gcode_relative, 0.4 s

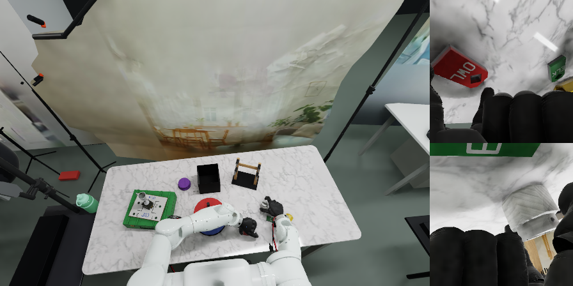R 415 -338 15, 49 66 -58, -80 60 1, 61, tips -13 -101 206, -10 -178 205, -9 -122 125, 3 -126 100, 12 -120 79. L 279 -202 19, -1 -1 -100, -15 -99 1, 70, tips -46 96 221, -37 180 206, -22 124 120, -8 125 110, 5 126 101. Camera -46 -7 1296, 62 -4 -78, -10 -99 -3

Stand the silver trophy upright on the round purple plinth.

T1 G91 G1 X-0.4 Y0.5 Z9.6 A0.0 B0.1 C0.1 S65.1
T2 G91 G1 X-0.1 Y0.3 Z8.4 A0.0 B0.0 C0.0 S73.1
